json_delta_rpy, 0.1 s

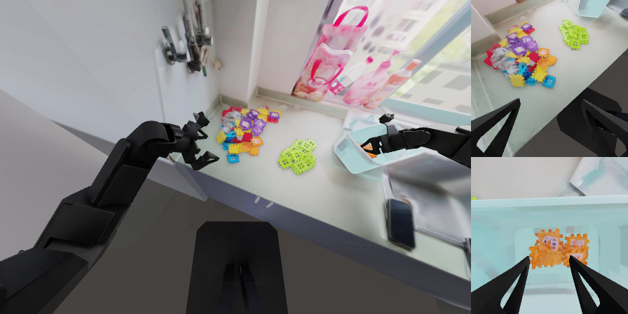R 548 -551 70, 39 9 -92, 26 -97 2, 64. L 470 108 163, 34 -63 -70, -89 -47 -1, 99. Base. Camera 218 23 531, 51 0 -86, 1 -100 1

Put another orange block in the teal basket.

{"right": {"position": {"x": 0.9, "y": -1.5, "z": 27.3}, "rotation": {"roll": 0.1, "pitch": 0.4, "yaw": 0.0}, "grip": 0.66}}
